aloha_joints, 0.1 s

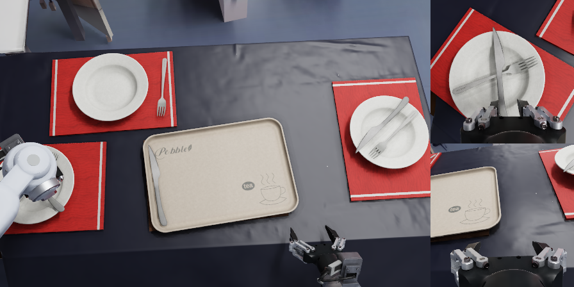R joints -113 68 30 139 34 -34 17, 301 -220 35, 74 5 -67, -4 -99 -12, 90. L joints -35 -20 81 -101 -155 21 -71, 468 407 92, 18 19 -96, 52 -85 -7, 31. Camera 103 38 1225, 35 -4 -93, -12 -99 0
[-0.607, -0.357, 1.421, -1.768, -2.713, 0.371, -1.245, 0.34, -1.967, 1.196, 0.525, 2.425, 0.601, -0.586, 0.297, 1.00]

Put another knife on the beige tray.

[-0.591, -0.341, 1.418, -1.708, -2.714, 0.383, -1.219, 0.36, -1.967, 1.196, 0.525, 2.425, 0.601, -0.586, 0.297, 1.00]
